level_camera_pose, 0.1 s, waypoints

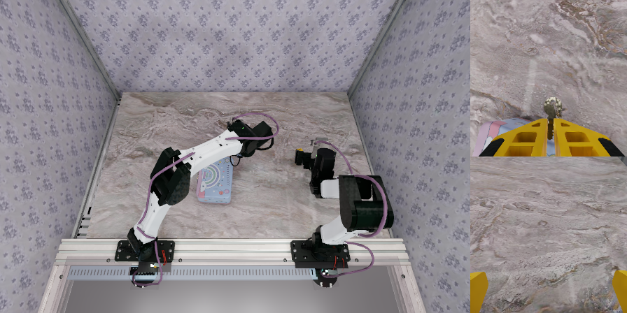R 318 881 536, 11 46 88, 99 -6 -9, 93. L -25 819 528, -33 76 56, 94 30 15, 5. Camera 945, 0 86 50, 100 0 0
R579720384511546588599494491093 L494705382467576556594530515005

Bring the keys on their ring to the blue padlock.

L491700378467577554586548484000
